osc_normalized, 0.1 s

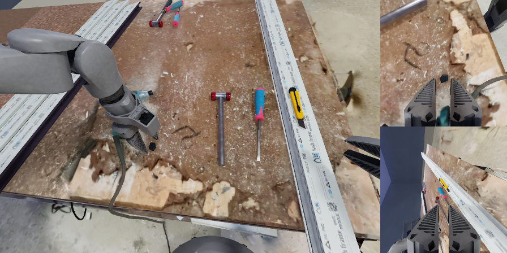R 524 -255 153, 69 52 -50, -39 -30 -87, 30. L 562 257 16, -2 -3 -100, -91 41 0, 48. Camera 327 24 537, 50 17 -85, 13 -98 -12

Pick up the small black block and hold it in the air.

[0.000, 0.000, 0.000, 0.000, 0.000, 0.000, 0.48, -0.005, 0.001, 0.006, 0.000, 0.000, 0.000, 0.19]
